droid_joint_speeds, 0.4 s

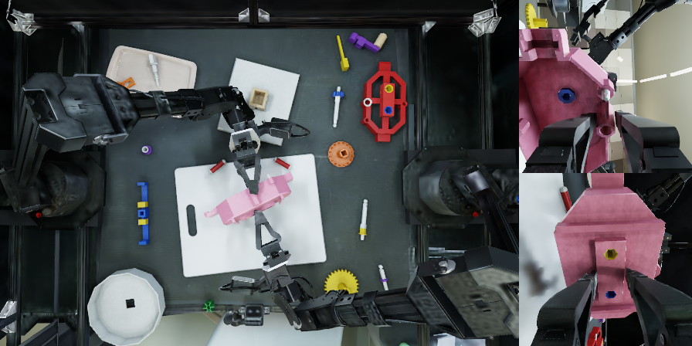R joints 34 38 6 -76 90 49, -60 -12 107, 89 42 -18, 19 2 98, 28. L joints 26 47 0 -93 104 45, -7 -2 144, -93 -27 23, 23 5 97, 20. Camera 15 -8 701, 3 -1 -100, 0 -100 1

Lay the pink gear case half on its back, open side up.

[0.09, 0.00, -0.02, 0.05, 0.06, -0.01, 0.31, 0.01, 0.00, -0.01, 0.01, 0.00, 0.00, 1.00]
